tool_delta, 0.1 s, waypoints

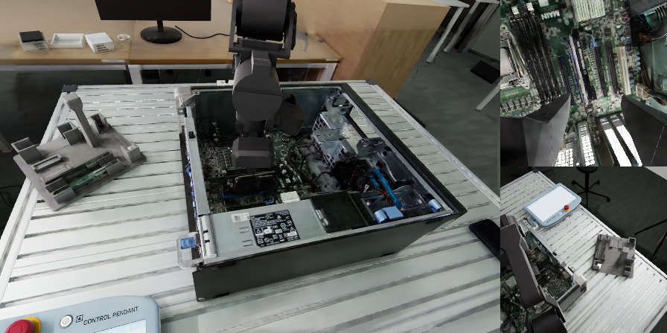R 44 336 320, 10 99 -12, -2 -12 -99, 45. Camera 483, 9 74 67, 99 -13 0

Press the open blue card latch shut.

R474515472484511544501
